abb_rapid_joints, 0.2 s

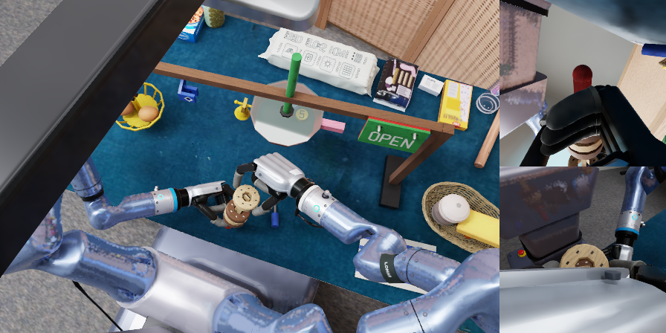R joints 51 -49 14 -123 -101 34 37, 242 -39 242, -62 47 -63, 57 82 5, 58, tips -23 68 136, -29 143 136, -29 83 76, -47 87 73, -63 88 64. L joints -54 -99 21 -106 64 74 -34, 212 -8 100, -42 -90 7, 87 -42 -26, 19, tips 32 88 131, 37 127 130, 36 85 76, 53 87 71, 70 91 66. Camera 21 -129 1083, 32 13 -94, 36 -93 0
T_ROB_R: MoveAbsJ [50.6,-48.8,14.4,-122.9,-100.5,34.0,37.3], vmax, fine, tool0;
T_ROB_R: g_MoveTo 57.9;
T_ROB_R: Set_thumb [-23.3,68.4,136.5];
T_ROB_R: Set_index [-29.1,143.4,136.0];
T_ROB_R: Set_middle [-29.3,83.3,76.2];
T_ROB_R: Set_ring [-47.1,86.6,73.0];
T_ROB_R: Set_little [-63.5,88.0,64.1];
T_ROB_L: MoveAbsJ [-54.4,-99.3,20.9,-105.9,63.6,73.9,-33.7], vmax, fine, tool0;
T_ROB_L: g_MoveTo 18.7;
T_ROB_L: Set_thumb [31.6,88.4,131.5];
T_ROB_L: Set_index [37.2,127.1,130.2];
T_ROB_L: Set_middle [35.9,84.7,76.5];
T_ROB_L: Set_ring [52.9,86.7,71.2];
T_ROB_L: Set_little [70.5,91.1,65.5];

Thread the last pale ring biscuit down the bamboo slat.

T_ROB_R: MoveAbsJ [50.0,-50.4,14.4,-122.6,-99.6,33.6,35.4], vmax, fine, tool0;
T_ROB_R: g_MoveTo 12.4;
T_ROB_R: Set_thumb [-23.3,67.7,136.6];
T_ROB_R: Set_index [-29.1,143.1,136.0];
T_ROB_L: g_MoveTo 0.4;
T_ROB_L: Set_thumb [31.7,87.7,131.8];
